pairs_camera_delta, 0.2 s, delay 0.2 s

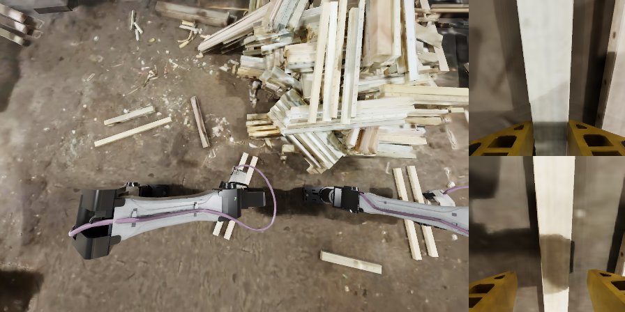R 739 233 537, -1 16 99, 100 -3 2, 52. L -12 155 564, 0 17 99, 93 35 -6, 23. Camera 606, -1 -16 -99

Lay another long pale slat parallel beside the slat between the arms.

R: position x=+2 y=+1 z=+16 rotation rx=+0.5 ry=+0.4 rz=-0.5 grip=-1 | L: position x=+0 y=-1 z=+3 rotation rx=+0.0 ry=-0.7 rz=-0.1 grip=-15
